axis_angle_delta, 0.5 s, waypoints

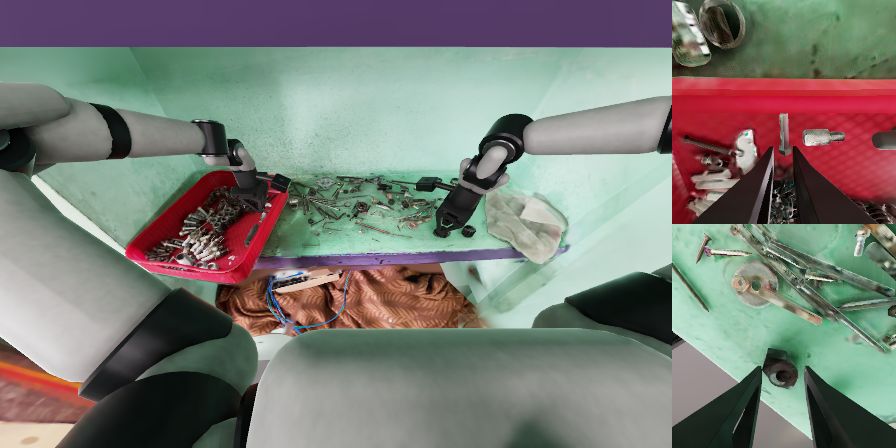R 447 -227 30, 6 7 -100, 76 -65 0, 36. L 531 281 17, -2 -7 -100, -99 15 1, 16. Base. Camera 66 64 434, 69 -1 -72, 0 -100 1

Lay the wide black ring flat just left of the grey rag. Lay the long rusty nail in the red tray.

right position: 3.3 -1.5 2.9; rotation: 0.65 -0.71 -0.25 4.8; gripper: 3.7
left position: 0.5 -0.9 6.4; rotation: 0.23 -0.97 0.02 1.8; gripper: 1.7
